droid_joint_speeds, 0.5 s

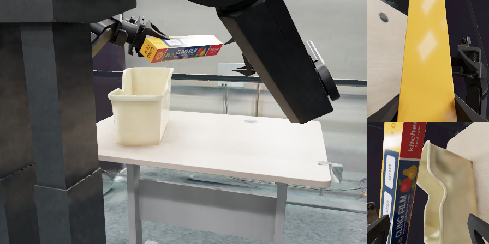R joints -50 18 23 -63 -101 -14 58, 638 -99 262, 43 87 -23, 11 -30 -95, 79. L joints 40 -16 -16 96 81 33 -61, 557 95 296, 54 -78 -33, -19 -49 85, 48. Camera -462 -315 342, 92 31 -25, 32 -95 0

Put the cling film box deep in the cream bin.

[-0.06, 0.04, 0.32, -0.23, 0.38, -0.19, -0.09, 0.29, 0.00, -0.29, -0.22, 0.35, -0.44, 0.12, -0.08, 0.97]
